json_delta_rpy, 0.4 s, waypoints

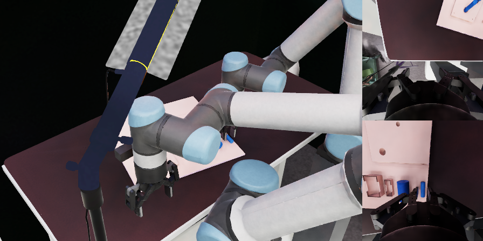R 309 -2 33, 0 0 -100, -22 -98 0, 28. L 149 442 151, -1 -1 -100, 0 -100 1, 85. Camera -401 825 925, 60 -52 -61, -66 -76 -1

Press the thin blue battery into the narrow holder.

{"right": {"position": {"x": 1.4, "y": 6.9, "z": 18.5}, "rotation": {"roll": 0.0, "pitch": 0.0, "yaw": -0.1}, "grip": 0.01}, "left": {"position": {"x": -0.2, "y": 0.0, "z": -0.1}}}
